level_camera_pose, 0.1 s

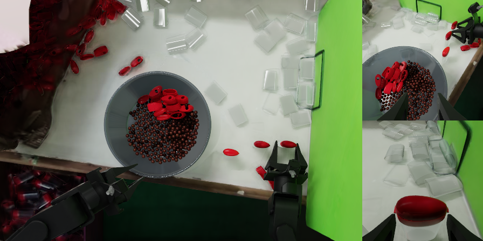R 279 1259 2, 12 36 92, 99 -2 -13, 52. L -99 1031 -56, 74 52 44, 47 7 -88, 29. Camera 1298, 0 100 6, 100 0 0
R570815250512536592599498487052 L475758236574552544547507412029

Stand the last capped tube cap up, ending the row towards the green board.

R570814249513536592599498487053 L475758236574552544547507412030
